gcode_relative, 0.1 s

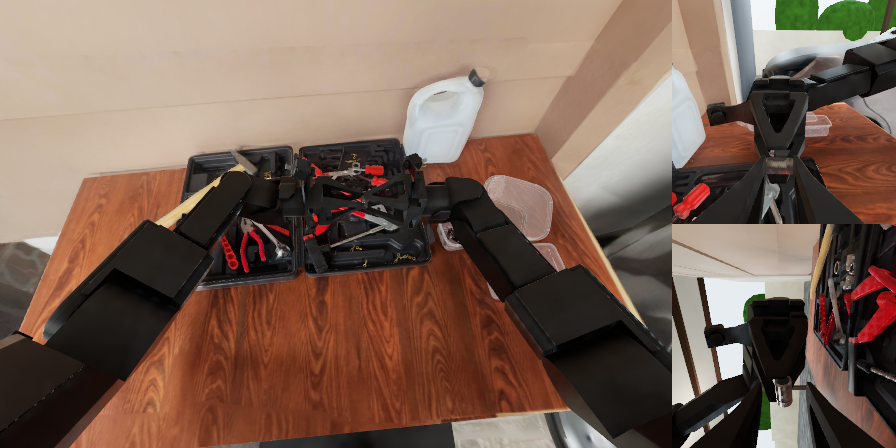R 521 -23 155, 1 100 0, 0 0 -100, 34. L 519 0 161, 0 -100 0, -100 0 0, 21. Base. Camera 214 21 617, 49 3 -87, 0 -100 -4

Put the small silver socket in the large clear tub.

T1 G91 G1 X0.4 Y-0.8 Z0.1 A0.0 B0.0 C0.0 S33.4
T2 G91 G1 X0.0 Y0.0 Z0.0 A0.0 B0.0 C0.0 S0.0
